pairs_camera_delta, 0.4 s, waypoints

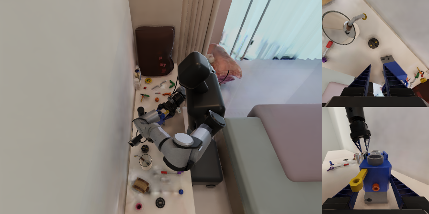R -9 70 1227, -66 59 -46, -75 -52 40, 76. L -80 196 1081, -7 49 87, -65 -68 33, 39. Camera 1118, 0 -61 -79

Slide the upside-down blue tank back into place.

R: rotation rx=-0.1 ry=+0.1 rz=+0.0 grip=-41 | L: position x=+28 y=-73 z=-19 rotation rx=+8.9 ry=+19.7 rz=+44.6 grip=+29
